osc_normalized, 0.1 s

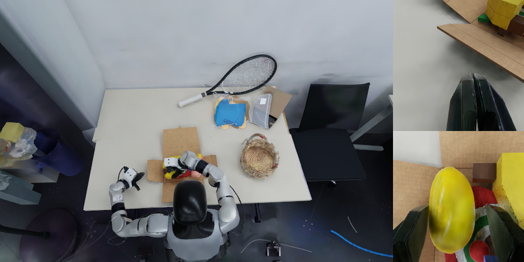R 282 107 45, -18 56 -81, 98 6 -18, 50. L 291 267 43, 63 -62 -47, -71 -70 -1, 0. Camera -118 -13 1174, 50 -2 -86, -5 -100 -1

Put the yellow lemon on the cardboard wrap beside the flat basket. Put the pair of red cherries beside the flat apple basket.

[0.003, -0.013, 0.060, 0.000, 0.000, 0.000, -0.22, 0.000, 0.000, 0.000, 0.000, 0.000, 0.000, 1.00]
